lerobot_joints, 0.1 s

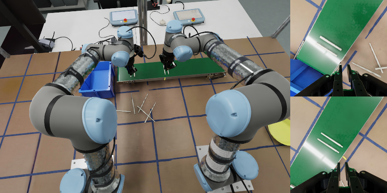R joints 100 -68 86 -111 -90 67, 610 -131 172, 0 0 -100, -82 -57 0, 14. L joints -104 -116 -84 -70 92 43, 607 109 162, 0 0 -100, -82 -57 0, 16. Camera 9 54 946, 46 -3 -89, -10 -100 -2
{"right_j1.pos": 100.1, "right_j2.pos": -67.7, "right_j3.pos": 86.3, "right_j4.pos": -110.7, "right_j5.pos": -89.9, "right_j6.pos": 66.7, "right_grip.pos": 16, "left_j1.pos": -103.5, "left_j2.pos": -116.0, "left_j3.pos": -84.1, "left_j4.pos": -70.3, "left_j5.pos": 92.1, "left_j6.pos": 42.6, "left_grip.pos": 18}

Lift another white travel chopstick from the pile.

{"right_j1.pos": 101.5, "right_j2.pos": -70.9, "right_j3.pos": 87.5, "right_j4.pos": -108.6, "right_j5.pos": -90.4, "right_j6.pos": 85.5, "right_grip.pos": 16, "left_j1.pos": -103.7, "left_j2.pos": -111.5, "left_j3.pos": -88.2, "left_j4.pos": -70.5, "left_j5.pos": 92.4, "left_j6.pos": 60.4, "left_grip.pos": 18}
